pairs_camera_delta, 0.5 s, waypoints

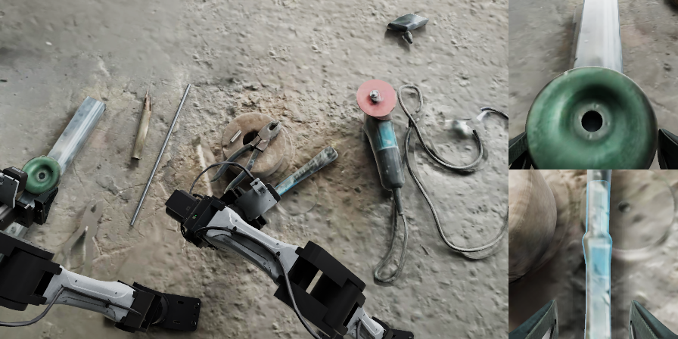R -1 82 1017, 43 -18 88, 62 77 -14, 50. L -490 32 1033, 33 -58 75, 92 39 -10, 89. Camera 1049, 0 -27 -96

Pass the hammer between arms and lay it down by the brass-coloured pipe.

R: position x=+6 y=-2 z=+12 rotation rx=-0.6 ry=+2.3 rz=+0.3 grip=-1 | L: position x=+2 y=+7 z=+1 rotation rx=-1.7 ry=+0.6 rz=-0.3 grip=-6
